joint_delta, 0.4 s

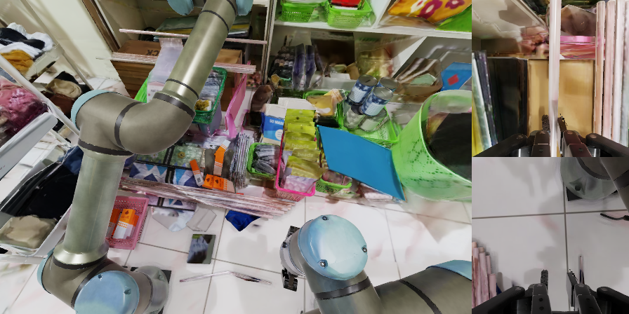R joints 110 -138 139 -93 -90 -59, 122 -118 176, 0 0 -100, -99 17 0, 24. L joints 70 -36 15 -89 -86 -101, 894 146 337, 33 -4 -94, -94 12 -33, 11. Camera 81 -1 757, 51 6 -86, 8 -100 -2

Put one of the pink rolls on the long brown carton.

R500500500500500500499 L503518470517495502489
